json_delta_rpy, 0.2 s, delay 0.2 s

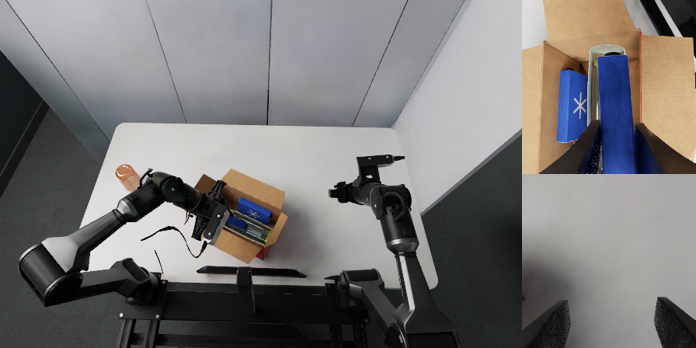R 228 -290 263, 55 3 -83, 7 -100 1, 60. L 153 61 218, 3 -52 -86, -90 35 -24, 21. Camera -158 -40 978, 51 1 -86, 2 -100 0

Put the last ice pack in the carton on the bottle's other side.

{"left": {"position": {"x": -1.6, "y": -5.1, "z": -2.6}, "rotation": {"roll": 0.4, "pitch": 0.2, "yaw": -1.3}, "grip": 0.11}}
